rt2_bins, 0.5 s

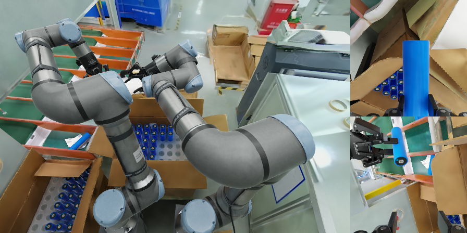R 464 173 504, -15 80 -58, -22 -60 -77, 56. L 557 351 407, -24 -43 -87, 78 -62 9, 33. Camera -124 -67 1063, 62 4 -79, 10 -99 3

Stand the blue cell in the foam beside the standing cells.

0 129 131 125 128 128 128 91 100 91 146 117 146 161 254
